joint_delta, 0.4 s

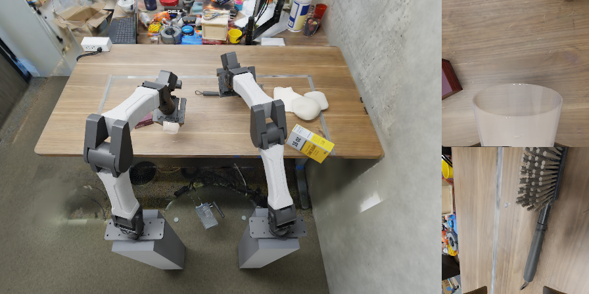R joints 17 137 123 -34 9 96, 600 -51 110, 67 4 -74, -73 -12 -67, 69. L joints -16 107 86 -46 -5 -10, 391 146 92, 40 -2 -91, -9 -100 -2, 67. Camera -185 -34 861, 52 -2 -85, -2 -100 1

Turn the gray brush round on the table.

R510654703437515588499 L510478482534493481459
